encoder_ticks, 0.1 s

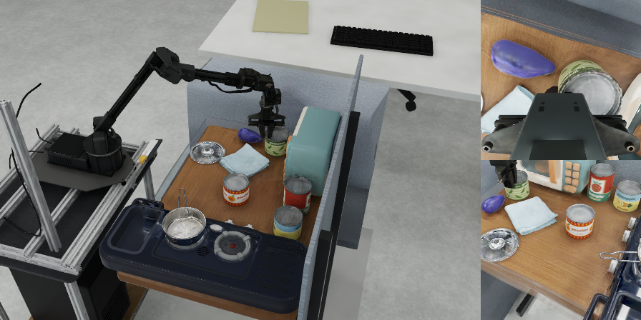R joints 28 39 -23 0 73 -78, 392 205 61, 1 0 -100, 97 26 1, 6. Camera 658 -913 956, -22 72 -66, 96 29 0
2362,2489,1786,2051,2877,1165,6

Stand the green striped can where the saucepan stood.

2361,2477,1767,2051,2905,1165,0
